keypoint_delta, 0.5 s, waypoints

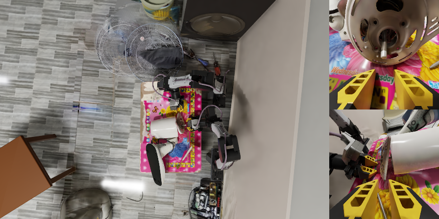R 88 1453 54, 18 41 -89, -97 24 -9, 19. L 156 1517 -37, -84 53 -10, -13 0 99, 35. Camera 1529, 0 100 4, 100 0 0

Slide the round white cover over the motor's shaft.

R509484507455495484452519514 L478498491504505499502505507
